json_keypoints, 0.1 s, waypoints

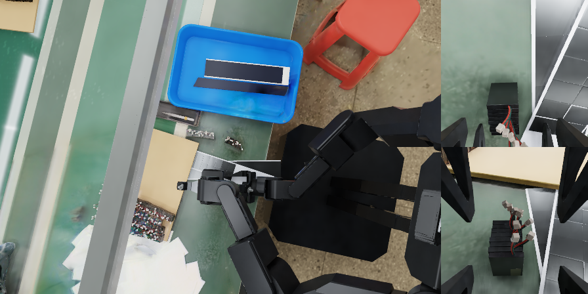R 447 54 21, 92 15 -36, 16 -99 0, 61. L 490 61 54, -9 -2 -100, 15 -99 1, 64. Camera 481 -10 1133, 2 -5 -100, -98 -21 0
{"right": {"points": [336.3, 35.4, 64.9, 440.1, 93.9, 21.4, 453.4, 13.5, 21.5]}, "left": {"points": [500.8, 64.3, 173.2, 496.0, 20.1, 54.1, 483.2, 102.8, 53.3]}}

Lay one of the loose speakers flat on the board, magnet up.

{"right": {"points": [339.6, 37.7, 67.4, 442.5, 98.0, 24.3, 456.9, 17.4, 23.8]}, "left": {"points": [501.4, 66.6, 168.0, 496.7, 21.6, 49.2, 482.4, 104.6, 48.2]}}
